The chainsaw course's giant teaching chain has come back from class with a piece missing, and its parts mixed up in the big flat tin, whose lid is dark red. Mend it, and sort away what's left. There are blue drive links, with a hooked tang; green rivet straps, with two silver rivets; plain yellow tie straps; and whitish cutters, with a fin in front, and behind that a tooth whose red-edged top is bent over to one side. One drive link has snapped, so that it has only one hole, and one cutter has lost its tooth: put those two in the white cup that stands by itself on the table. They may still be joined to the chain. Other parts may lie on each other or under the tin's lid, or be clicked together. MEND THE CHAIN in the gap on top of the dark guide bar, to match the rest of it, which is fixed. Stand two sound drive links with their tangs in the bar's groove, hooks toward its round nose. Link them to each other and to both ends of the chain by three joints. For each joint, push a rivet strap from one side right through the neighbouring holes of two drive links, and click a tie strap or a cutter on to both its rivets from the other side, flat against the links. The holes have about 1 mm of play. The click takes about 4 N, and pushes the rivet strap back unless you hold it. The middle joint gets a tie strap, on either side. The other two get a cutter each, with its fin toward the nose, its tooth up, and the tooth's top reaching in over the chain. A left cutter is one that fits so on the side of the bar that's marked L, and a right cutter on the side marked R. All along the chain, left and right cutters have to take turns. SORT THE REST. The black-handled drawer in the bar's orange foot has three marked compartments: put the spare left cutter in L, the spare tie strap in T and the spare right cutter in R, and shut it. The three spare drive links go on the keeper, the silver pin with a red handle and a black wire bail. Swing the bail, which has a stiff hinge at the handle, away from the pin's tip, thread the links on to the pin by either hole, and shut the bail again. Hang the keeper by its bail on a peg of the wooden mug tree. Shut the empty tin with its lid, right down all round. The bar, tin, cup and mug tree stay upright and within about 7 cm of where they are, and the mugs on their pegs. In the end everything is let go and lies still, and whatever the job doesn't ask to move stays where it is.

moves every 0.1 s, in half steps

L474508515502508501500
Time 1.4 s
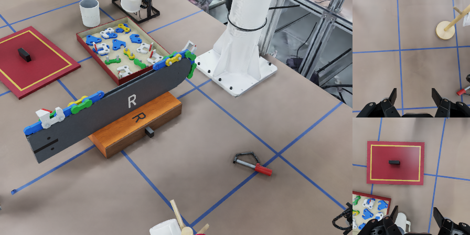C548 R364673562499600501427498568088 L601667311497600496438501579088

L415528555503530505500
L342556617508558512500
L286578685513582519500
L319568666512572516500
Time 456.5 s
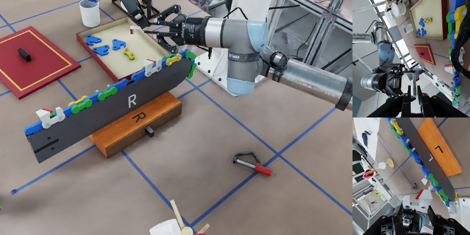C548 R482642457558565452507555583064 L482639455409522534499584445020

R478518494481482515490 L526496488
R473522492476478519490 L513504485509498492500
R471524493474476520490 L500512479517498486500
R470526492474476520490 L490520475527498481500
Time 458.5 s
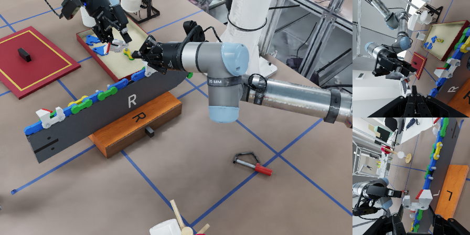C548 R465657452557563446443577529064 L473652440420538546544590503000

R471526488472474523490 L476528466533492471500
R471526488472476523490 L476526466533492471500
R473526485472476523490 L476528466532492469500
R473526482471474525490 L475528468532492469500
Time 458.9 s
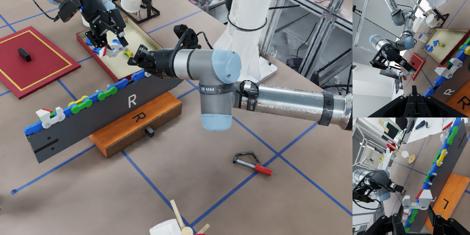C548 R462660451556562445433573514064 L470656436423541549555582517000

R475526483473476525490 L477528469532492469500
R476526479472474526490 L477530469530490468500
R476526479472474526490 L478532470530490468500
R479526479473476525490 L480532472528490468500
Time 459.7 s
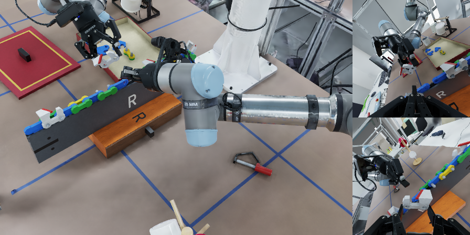C548 R456667446555561443420557483064 L465664430431548554571557540000

R483528474472474526490 L483536474527486466500
R484528476473474525490 L481536476526486467500
R484528476473476525490 L483536474527486466500
R484528476473476525490 L481538473527486466500
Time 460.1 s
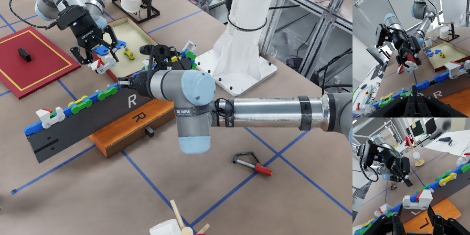C548 R454670443555560442417546469064 L463668428435551556576542550000

R484528476473476525490 L483536474526486467500
R485528474473476525490 L483536474523486467500
R486526477475478523490 L483532477522488469500
R487524478476480521490 L484530478519488472500
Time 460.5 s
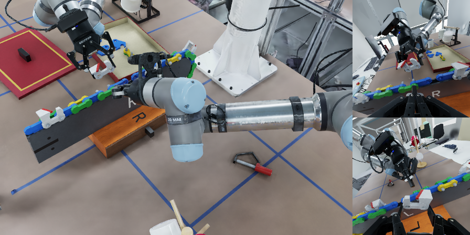C548 R452673441555559441416533456064 L461673425439554558578525558000

R490522481479482518490 L486528480518488473500
R493516486485486514490 L490520484514492481500
R495514488487486512490 L492518485513492482500
R495514488487488512490 L491516486512492484500
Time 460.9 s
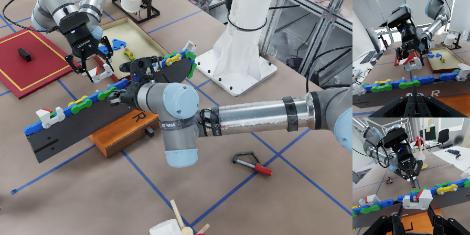C548 R451675439554559440418524448064 L460676424442556559577514562000

R495514488487488512490 L491516486510492485500
R495514488488488511490 L491514486510494485500
R495512488488490511490 L491514486510494485500
R496512489489490509490 L492512488509494487500
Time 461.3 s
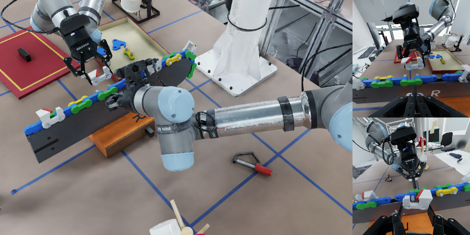C548 R450677437555558440419517444064 L459678423444557560576506565000

R495510490489492509490 L492512488509494487500
R498508493493494508490 L495510490506496490500
R498508493493494508490 L497506492505496494500
R498508493493494508490 L498502493
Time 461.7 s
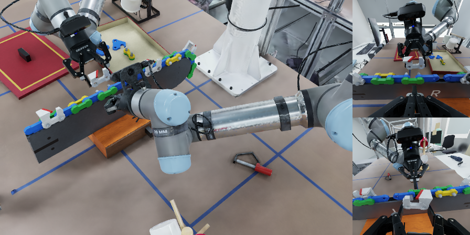C548 R449678436554558439420512441064 L458679422446558561575501566000

R498508493493494508490 L498500493
R498508493492494506490 L500500494
R498508493493494505490 L500498494
R498506493493494505490 L498498496
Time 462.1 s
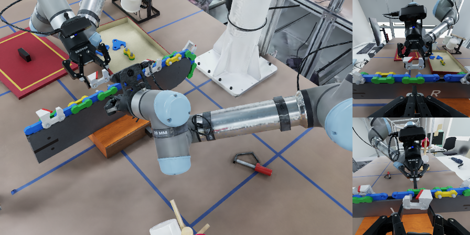C548 R448679436554558439422508438064 L458679422445557561575500567000

R500506494493494505490 L498498496
R500506494495494506490
R500506494495494506490
R500506494495494506490
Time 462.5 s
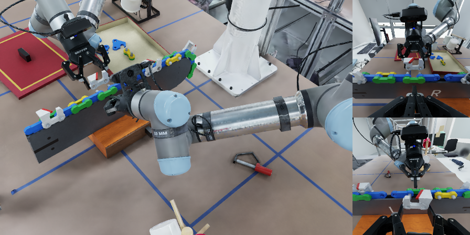C548 R448680435554558439423505436064 L458679421445557561574500567000

R500506494495494506490
R500506494493494505490
R500506494493494505490
R500506494495496503490
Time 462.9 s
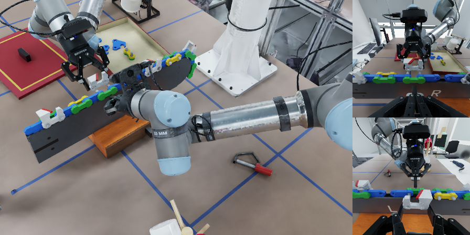C548 R448680434554557439424502435064 L458679421445557561574500567000

R498504496
R500504497
hold
hold
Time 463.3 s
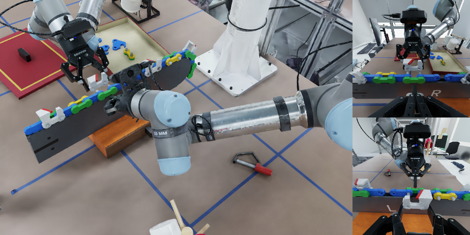C548 R447681434554557439425501434064 L458679421445557561574500567000

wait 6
L500500503
L499502504
L498502506
L496502507
L495502506
L495502506
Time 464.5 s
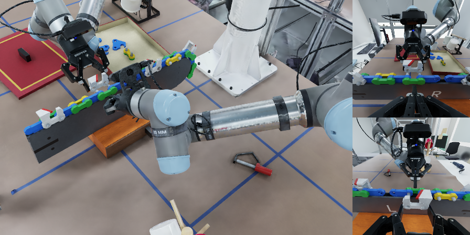C548 R448681434554557438425500434064 L458679422445557561574500567000

L495504506
L495504506
L495504506
L495502506
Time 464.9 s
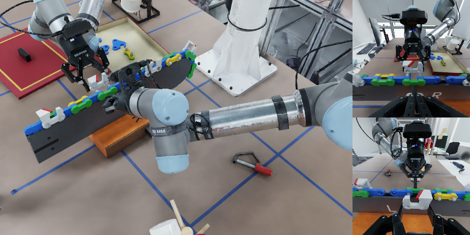C548 R448681434554557439425500434064 L457679423445557561574500567000

L495502506
L496502505
L496502505
L496502505
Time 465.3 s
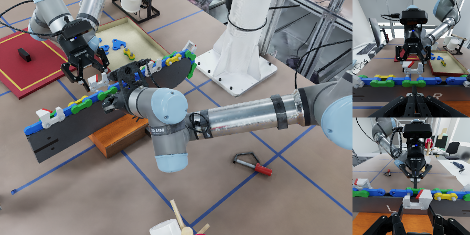C548 R448681434554557439425500434064 L456679423445557561574500567000

L496502505
L496504505
L497504503
L497504503
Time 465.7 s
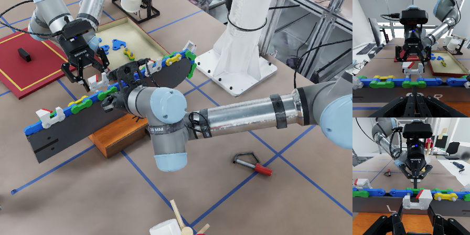C548 R448681434554557439425500434064 L456679424445557561574500567000

L497502503
L497502503
hold
hold
L500500500
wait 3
R503500497
R505498494
R508498491
R511498488499498502490
R512498486
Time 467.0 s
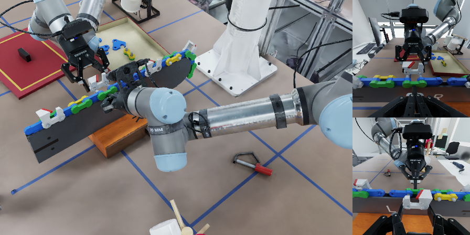C548 R448681433554557438425500434064 L456680424445557561574500567000

R513500485
R512502486
R511502488
R511502491
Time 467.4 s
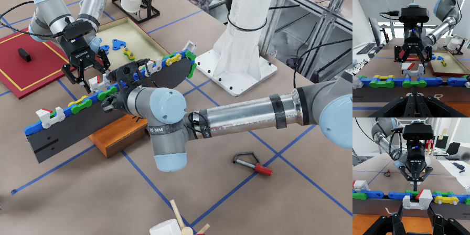C548 R449680432555557439425500433064 L456680424445557561574500567000

R509502492
R508502494
R508502494
R508502494
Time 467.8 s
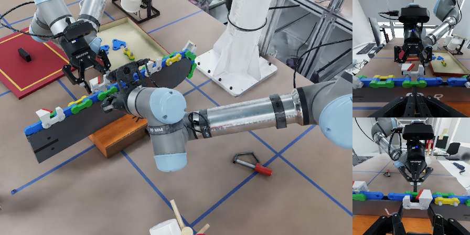C548 R449680431555557439425499433064 L456680424445557561574500567000

R508502494
R508502494
R508502494
R507500495
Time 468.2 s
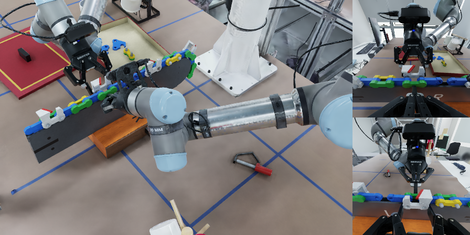C548 R451681431555557439426500433064 L456680424445557561574500567000

R505500494
R504500495
R504500495
R504500495
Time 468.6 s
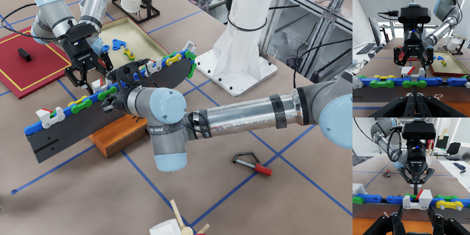C548 R451681430555557439426500433064 L456680424445557561574500567000

R503500497
R503500497
R503500497
hold
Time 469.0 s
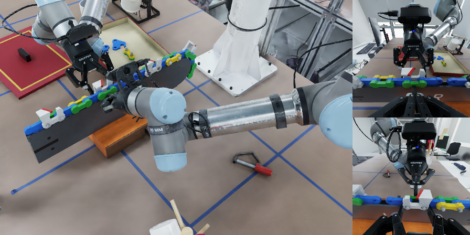C548 R452681429555557439426500433064 L456680424445557561574500567000

R501500498
R501500498
hold
R501500498
R501500498
R503498497
R503498497498502499490
R500500500500500500490
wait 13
R500500500500500500514
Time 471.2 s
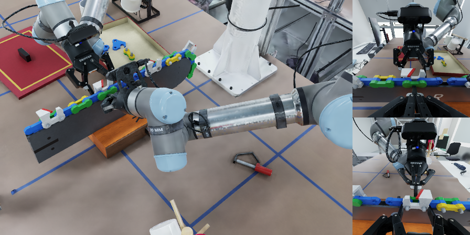C548 R452681428555557439426499433064 L456680424445557561574500567000

R500500500500500500508
R500500500500500500508
R500500500500500500508
R500500500500500500508
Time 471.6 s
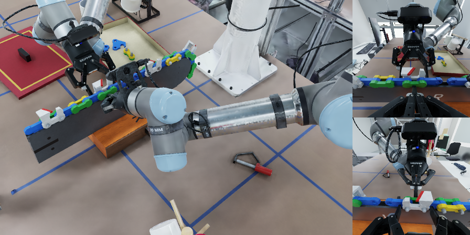C548 R453681428555557439426500433073 L456680424445557561574500567000

hold
hold
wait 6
R493494508
R488488511
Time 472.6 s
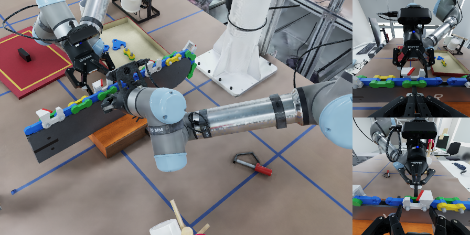C548 R452681429555557439426500433072 L456680424445557561574500567000

R484482515 L505494494
R480478520 L511488488
R479474521 L516484482
R480472523 L518480476
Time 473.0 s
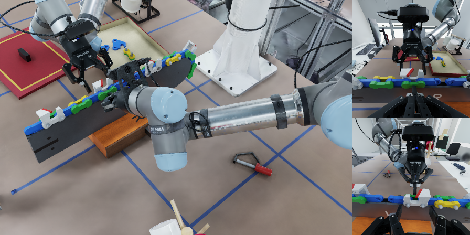C548 R450678431555557439426499433072 L457678424445557561575500566000

R484474518 L517484475
R489472512 L513490479
R493470508 L507494485
R496470502 L505498488
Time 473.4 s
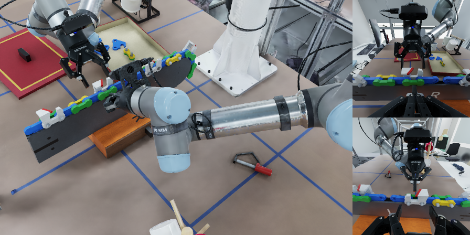C548 R449675433555557439426499433072 L458677422445557561575500566000

R497470500 L504500490
R498472499 L502500491
R500474500 L501500493
R500476500 L501500496
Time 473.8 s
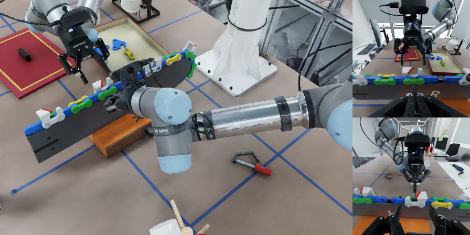C548 R448672433555557439426499433072 L458677421445557561574500567000

R500478500
R500480500
R500480500
R500482500
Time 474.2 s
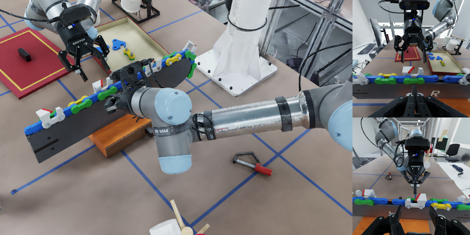C548 R448669433555557439426499433072 L458677421445557561574500567000

R498484499
R500486497
R500488497
R501490498
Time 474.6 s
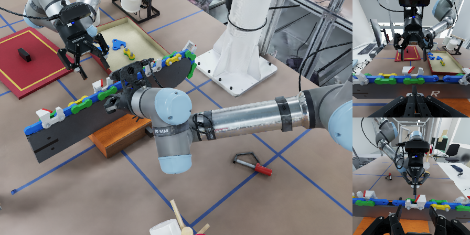C548 R448668433555557439426499433072 L458677421445557561574500567000

R501490498
R501490498
R500490500
R498490499
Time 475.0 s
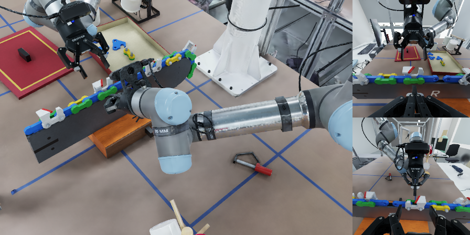C548 R448667433555557439426499433072 L458677421445557561574500567000

R498490499
R498492499500500500516
R500492500500500500516
R501492498500500500516
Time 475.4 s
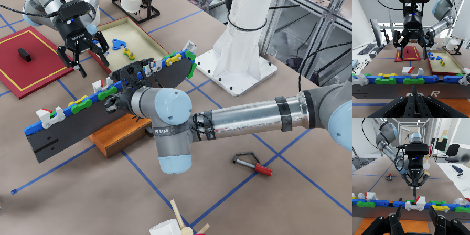C548 R448666433555557439426499433076 L458677421445557561574500567000

R501490498500500500516
R501492498500500500507
R501494498
R500496500
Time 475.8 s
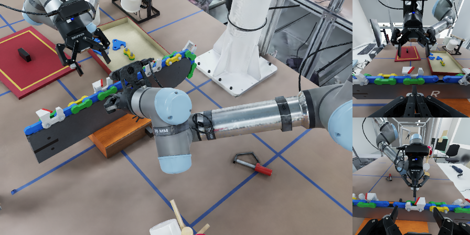C548 R448665433555557439426499433087 L458677421445557561574500567000

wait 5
R500502500503502500500
R500510503507504498500
R499522507514508496500
R498536514524512494500
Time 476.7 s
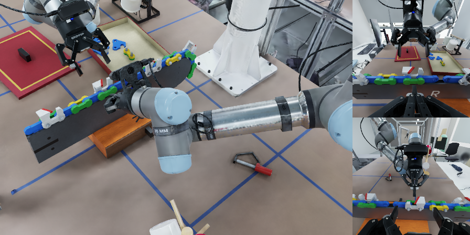C548 R448665433554558439424502434087 L458677421445557561574500567000

R499552523533518492500
R501568533543522490500
R500582545550528488500
R501592557559534487500
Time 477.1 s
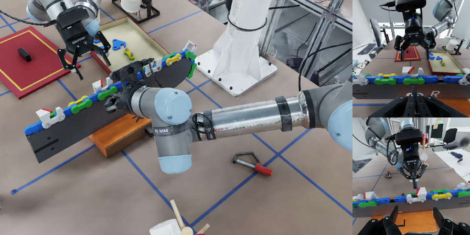C548 R447673437551566445419515443087 L458677421445557561574500567000

R502602571566538486500
R502608586573544486500
R504612602578546486500
R504614617583550487500
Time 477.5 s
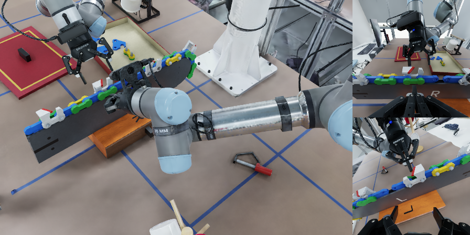C548 R447683445547576455413531462087 L458677421445557561574500567000

R506612633586554487500
R509608648587556488500
R513602662589558490500
R515592672590558491500
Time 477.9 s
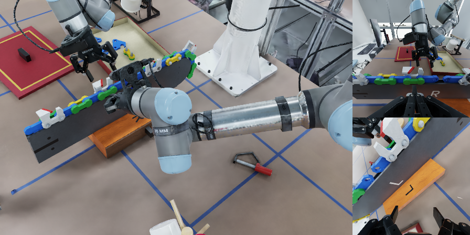C548 R447697461543587475410544496087 L458677421445557561574500567000

R517582682590558494500
R520570687589558495500
R523556690586556498500
R524544688584556501500
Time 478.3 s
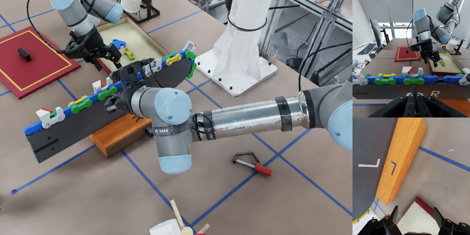C548 R449707485542591501416539538087 L458677421445557561574500567000

R525532684580552503500
R526522677574550503500
R526512666568544504500
R525504651563540504500
